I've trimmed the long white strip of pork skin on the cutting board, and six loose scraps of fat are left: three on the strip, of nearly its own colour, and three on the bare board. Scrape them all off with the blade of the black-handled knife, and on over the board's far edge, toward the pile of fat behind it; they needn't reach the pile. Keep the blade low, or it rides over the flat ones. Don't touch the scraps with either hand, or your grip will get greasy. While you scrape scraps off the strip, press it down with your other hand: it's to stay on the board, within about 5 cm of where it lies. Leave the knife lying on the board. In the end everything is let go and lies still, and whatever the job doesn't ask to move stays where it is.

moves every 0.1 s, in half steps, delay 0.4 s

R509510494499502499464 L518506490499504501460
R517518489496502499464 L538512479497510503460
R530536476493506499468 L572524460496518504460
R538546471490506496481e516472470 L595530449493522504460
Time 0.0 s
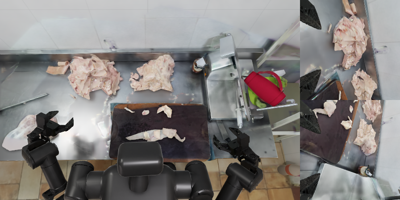C570 R604790314466558575591501541095e574769201 L390793337533558575592500460095e409777220

R544552465489508497495e520466466 L607536440491524506460
R541554462486506497500 L607534440491524506460e508470431
R541552465489506497500 L607536440491524506462e501462432
R541550468490506496500 L607536437490526507476
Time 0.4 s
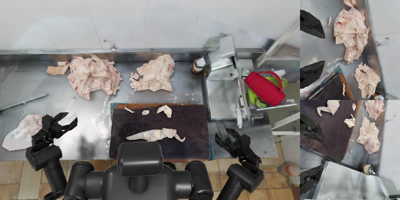C570 R610795311470560574593500537060e575768200 L402796331538560570587501451050e411775214

R541552468489508497500e520474480 L607536437491526506490
R540550469489506497500e526470480 L607534440491526506500
R540552464487504496500 L608534439491526506500e482460462
R541552465489506497500 L611532439491526506500e473460470
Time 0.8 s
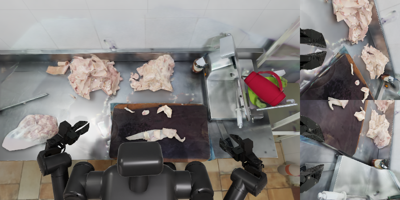C570 R618805304475567570594501533059e578763196 L422802320546566560578503437000e413770202

R540552466489508497500 L608534436491526506500
R541550468489508497500e521482493 L609532437490526504500
R531540475492504497500e523478492 L588524450491520503500
R524532476493502499500 L567516462496516501500
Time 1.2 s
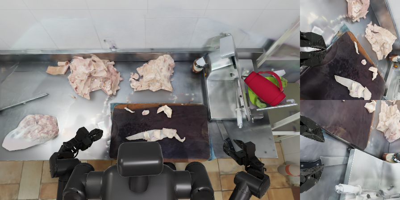C570 R627815298480572566596501529059e581760194 L443809309552571548566503425000e411764195

R511516489 L534508481497508500500
R503506497 L513502490
hold
hold
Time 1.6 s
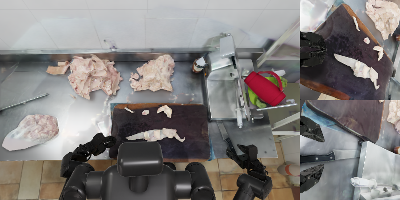C570 R634823293484576563597500525059e584758193 L459814300555574538555502416000e407760195

hold
hold
R498508513500498500488
R498516527500494500488
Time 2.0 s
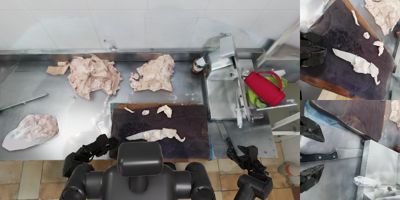C570 R634824293484576563597501524059e585758194 L461814299556575536554501416000e406760195

R497528548500490500491
R498536561500488500500
R498540547501492499500
R500540525
R499536507
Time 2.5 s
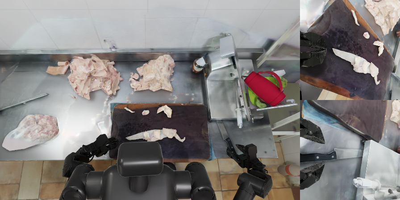C570 R634827297482577562596501528049e587759196 L461814299556575536554501416000e406760195

R499526504
R500512503500498500460
R500502503500498500460
R501502499500500500460
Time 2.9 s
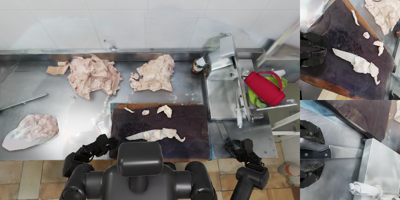C570 R633835303480577561595500531049e590761202 L461814299556575536554501416000e406760195

R501506496499502501470
R501506496499502501470
R501506496499502501470
R501506496
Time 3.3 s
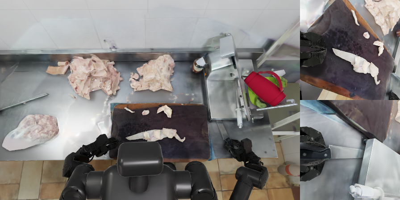C570 R633836304479576561595500532032e590762203 L461814299556575536554501416000e406760195

R501506496
R501506496
R501506496
R501506496
R501506496
R501506496
R501506496
R501506496
R500506494
R500506494
R501506496
R501504496
R504500484
R509496472
R519494439
R528494417
R533496403
R533496403
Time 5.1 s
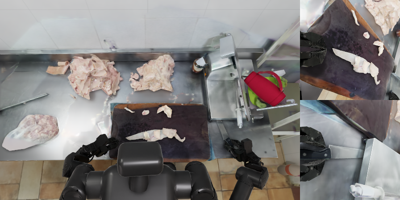C570 R634836302479576561595501531032e590761201 L461814299556575536554501416000e406760195

R519466428500494497490
R505438453500488497490
R482426493507478490490
R466434514511474483490e496464467
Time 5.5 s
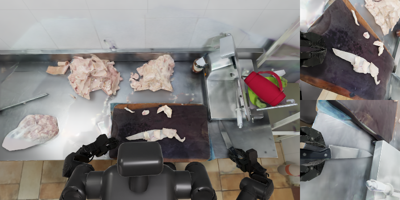C570 R639835285479576561595501532032e588757195 L461814299556575536554501416000e406760195

R444448538517470475490e485472470
R435462547520466469490
R425470554523466469490
R426468556523466469490
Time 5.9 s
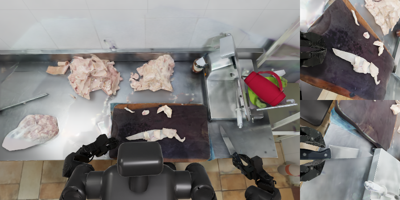C570 R636823281476575561590494543032e586752190 L461814299556575536554501416000e406760195

R425468557523466469490e496484487
R426466559524466468490e506478489
R425468554522464468490
R423468556523464469490
